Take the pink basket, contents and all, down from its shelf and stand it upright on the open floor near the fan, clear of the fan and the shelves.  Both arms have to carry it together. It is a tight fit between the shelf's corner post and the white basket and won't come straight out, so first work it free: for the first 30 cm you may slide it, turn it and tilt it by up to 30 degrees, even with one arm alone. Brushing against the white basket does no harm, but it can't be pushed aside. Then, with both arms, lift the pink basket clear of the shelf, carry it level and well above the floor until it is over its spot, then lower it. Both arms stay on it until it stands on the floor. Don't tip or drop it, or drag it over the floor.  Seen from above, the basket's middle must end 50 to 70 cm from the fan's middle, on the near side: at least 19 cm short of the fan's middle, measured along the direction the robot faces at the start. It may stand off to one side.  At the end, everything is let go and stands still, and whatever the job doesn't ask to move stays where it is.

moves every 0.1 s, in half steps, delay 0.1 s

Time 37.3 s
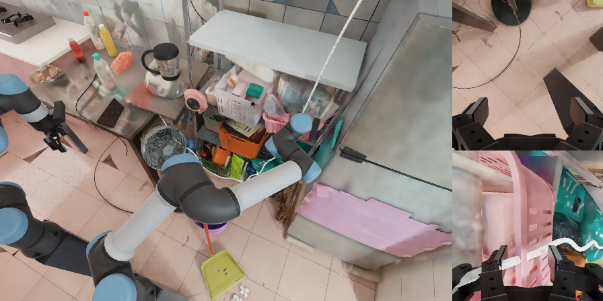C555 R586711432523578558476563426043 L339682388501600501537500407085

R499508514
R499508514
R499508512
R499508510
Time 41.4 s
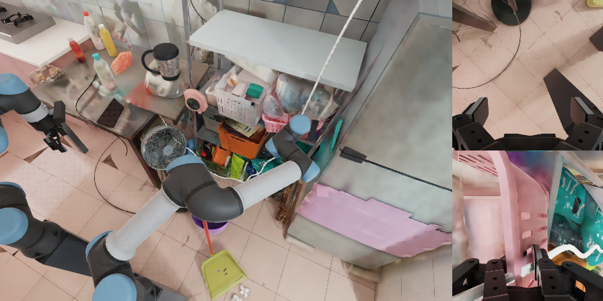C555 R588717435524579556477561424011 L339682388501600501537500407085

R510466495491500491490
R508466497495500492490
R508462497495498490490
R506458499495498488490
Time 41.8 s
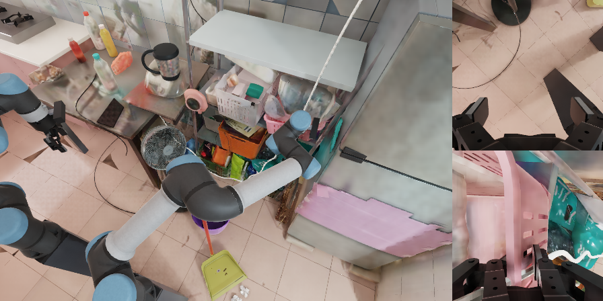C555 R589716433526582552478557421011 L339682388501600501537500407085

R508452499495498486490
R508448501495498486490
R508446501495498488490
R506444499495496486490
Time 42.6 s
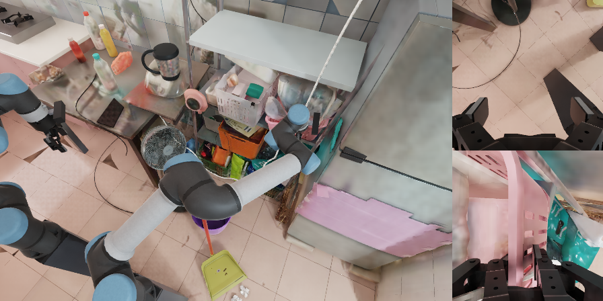C555 R592711430533583544487550415010 L339682388501600501537500407085

R504440496500496480490
R501440492502494478490
R501438488500492474490
R499444494500494480490
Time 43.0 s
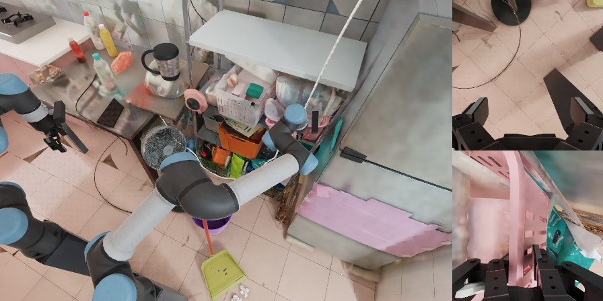C555 R592709428540581544495549413010 L339682388501600501537500407085

R500450500503498486490
R499456506505498491490
R499456506505500493490
R499456506504498496490
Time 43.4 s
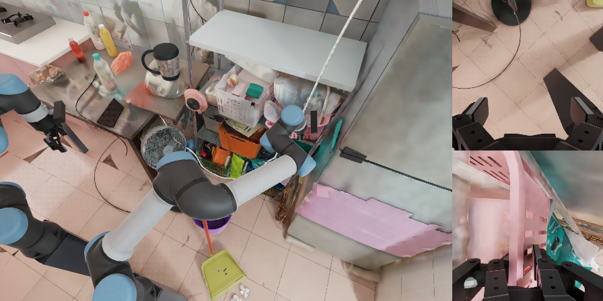C555 R592708427542579543498549413010 L339682388501600501537500407085

R499456506504500496490
R499456508503498494490
R501458506505500493490
R501458506505500493490
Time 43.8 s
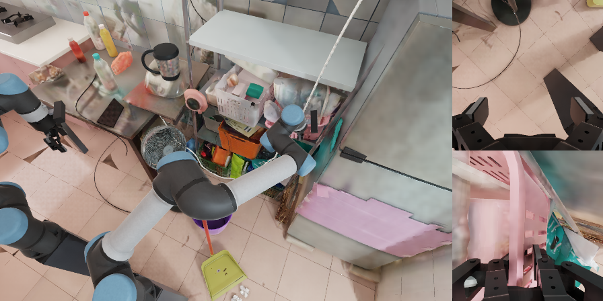C555 R592708427542580543498548413010 L339682388501600501537500407085

R499458508505500493490
R501456506503500494490
R501456506503500494490
R499458506504500496490
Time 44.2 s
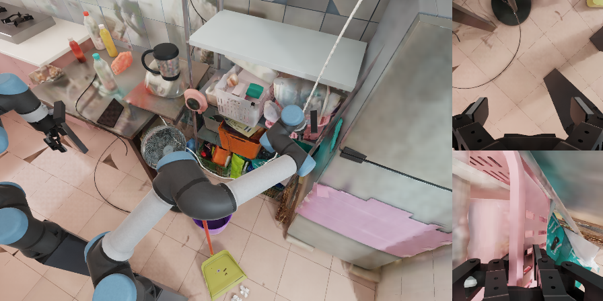C555 R592708427543580543497548412010 L339682388501600501537500407085

R499458508506498495490
R499458508506498495490
R501456508505500493490
R501458506503500494490
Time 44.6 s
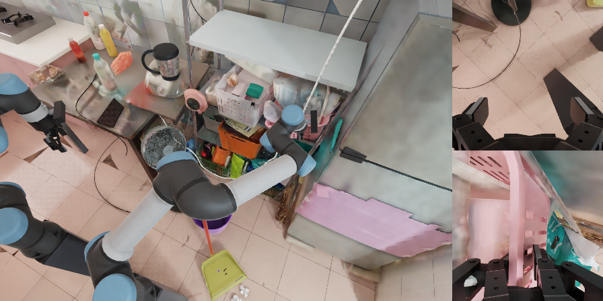C555 R592708427542580543498549413010 L339682388501600501537500407085

R501458506503500494490
R499458508503498494490
R499458508505500493490
R499458508505500493490
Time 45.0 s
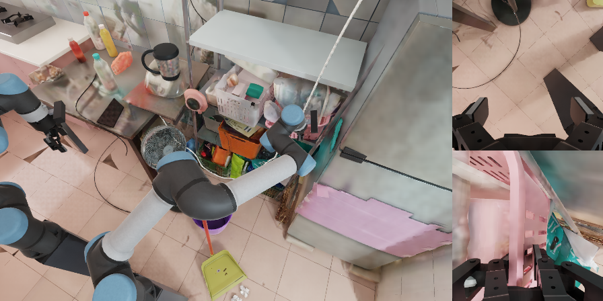C555 R592707427542580543498548412010 L339682388501600501537500407085

R499458508506500495490
R499458508504498496490
R499458508504498496490
R501460506505500493490
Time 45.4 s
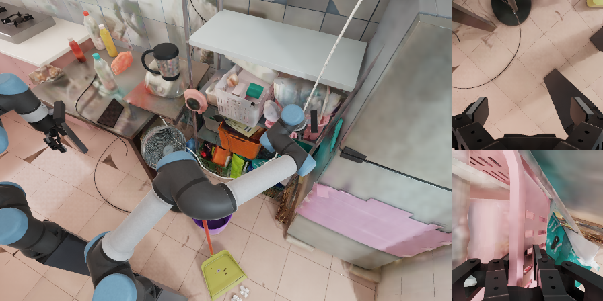C555 R592707427542580543498548412010 L339682388501600501537500407085

R501460506505500493490
R501460506505500493490
R501458506504500496490
R501460506504500496490
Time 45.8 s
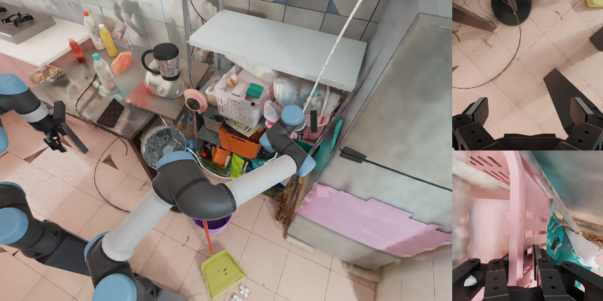C555 R592707427542580543498549413010 L339682388501600501537500407085

R501460506503500494490
R501462508503500494490
R501462508503500494490
R499462508506498495490
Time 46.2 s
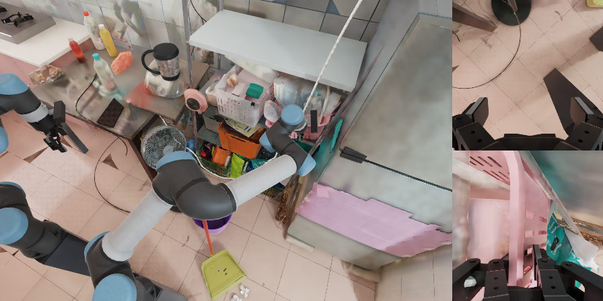C555 R592706427543580543497549413010 L339682388501600501537500407085

R499466508506498495490
R499466508504500496490
R501462506503500494490
R501464506504500496490
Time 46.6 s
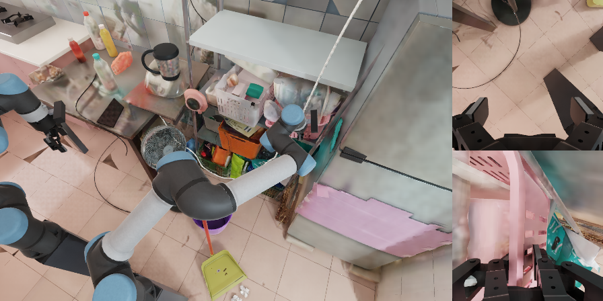C555 R592706427543580543497549413010 L339682388501600501537500407085

R499466506504498496490
R501464506504500496490
R501466506503500494490
R501464506506500495490
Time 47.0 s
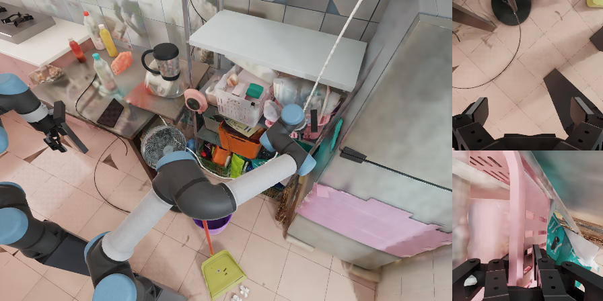C555 R592706427543580543498549413010 L339682388501600501537500407085

R501466506506500495490
R499464508504500496490
R501464506503500494490
R501464506503498494490
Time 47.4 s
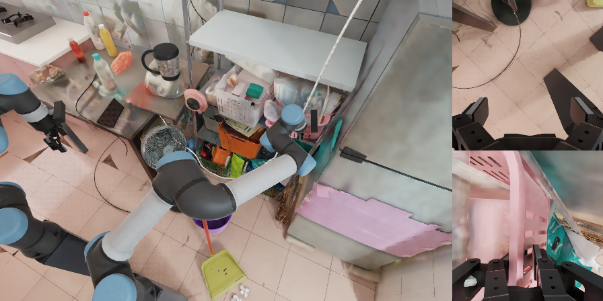C555 R592706427543580543497549413010 L339682388501600501537500407085

R501468506504498496490
R501464506504500496490
R501464506504500496490
R501466506506500495490
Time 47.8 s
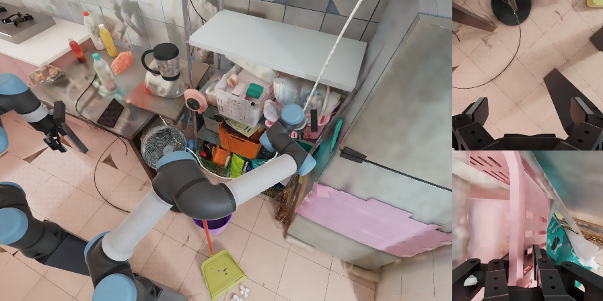C555 R592706427543580543498549413010 L339682388501600501537500407085

R501466506504500496490
R501466506504500496490
R501464506503500494490
R501468506506498495490
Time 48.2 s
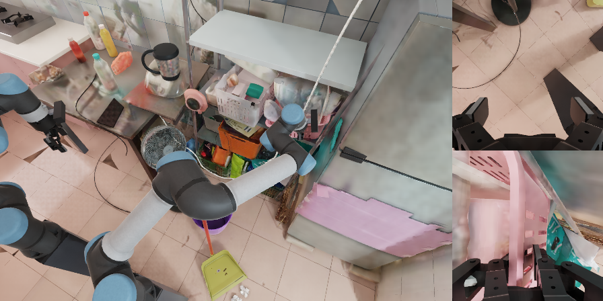C555 R592706427543580543498549413010 L339682388501600501537500407085

R501468506504500496490
R501464506504500496490
R501464506503500494490
R499466508506498495490
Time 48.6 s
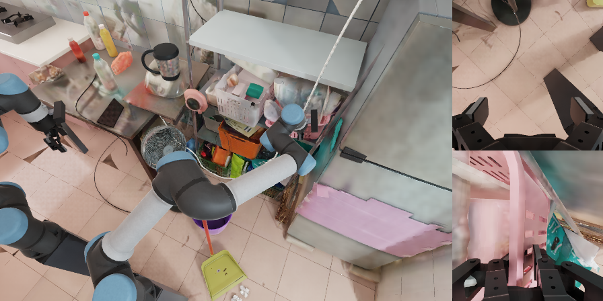C555 R592706427543580543497549413010 L339682388501600501537500407085

R499466508504498496490
R501466506504500496490
R502464504503500494490
R501466506506500495490
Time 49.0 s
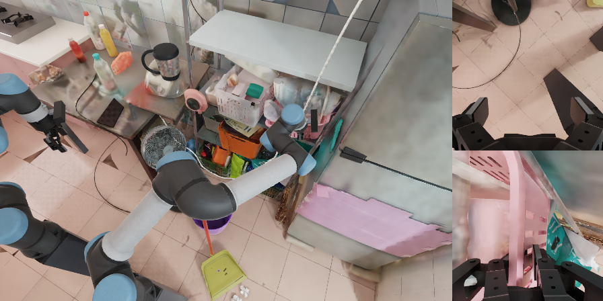C555 R592706427543580543498549413010 L339682388501600501537500407085

R499466506504500496490
R501464506504500496490
R501464506503500494490
R501462508505500493490
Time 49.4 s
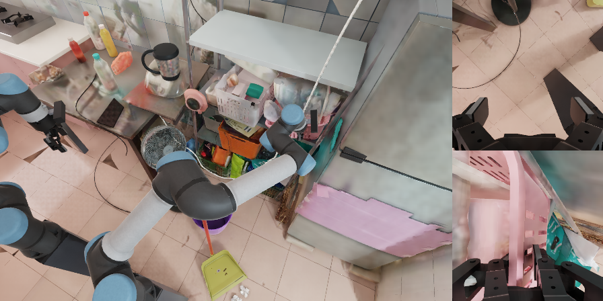C555 R592707427543580543498549413010 L339682388501600501537500407085

R501464506504500496490
R501464506504500496490
R501464506504498496490
R501466506505498493490
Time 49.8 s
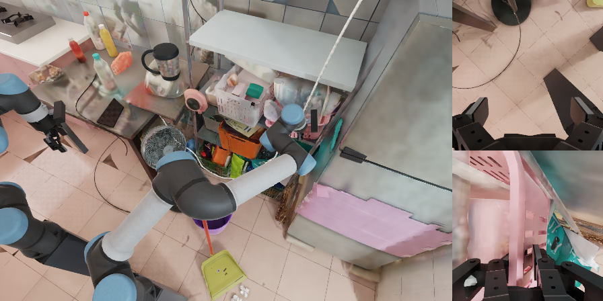C555 R592707427543580543497549413010 L339682388501600501537500407085

R501466506504498496490
R501466506504500496490
R501462506504500496490
R501466506503500494490
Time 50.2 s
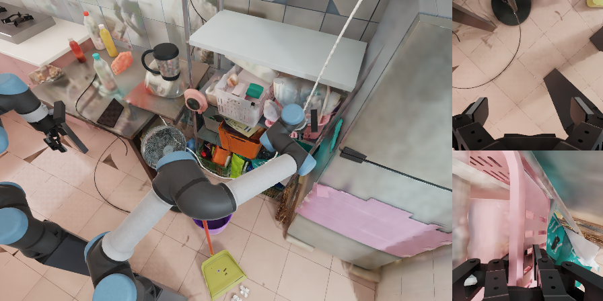C555 R592706427542580543498549413010 L339682388501600501537500407085

R501466506503500494490
R501466506504500496490
R499466506506500495490
R499466508506500495490
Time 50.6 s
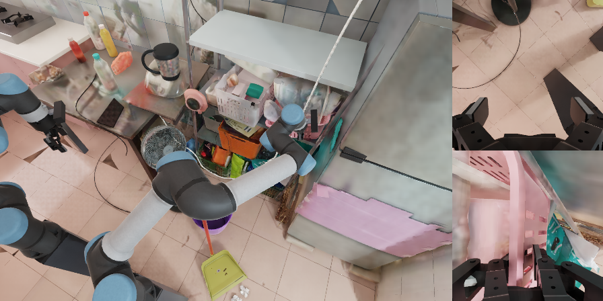C555 R592706427542580543498549413010 L339682388501600501537500407085

R501466506504500496490
R501464506504500496490
R501468506504500496490
R501468506503500494490
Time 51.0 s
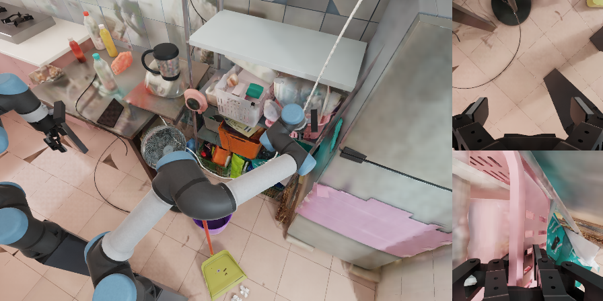C555 R592706427542580543497549413010 L339682388501600501537500407085

R501466506503498494490
R501466506504498496490
R499466508506498495490
R501466506506500495490
